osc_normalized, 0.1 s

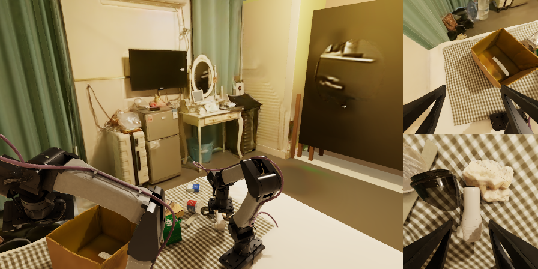R 187 -310 53, 21 -18 -96, -65 -76 0, 60. L 230 340 361, 65 -6 -76, -25 -96 -13, 90. Camera -439 409 772, 68 -66 -32, -69 -72 0

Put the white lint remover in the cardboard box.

[0.005, -0.004, -0.018, 0.000, 0.000, 0.000, -0.35, 0.000, 0.000, 0.000, 0.000, 0.000, 0.000, -1.00]
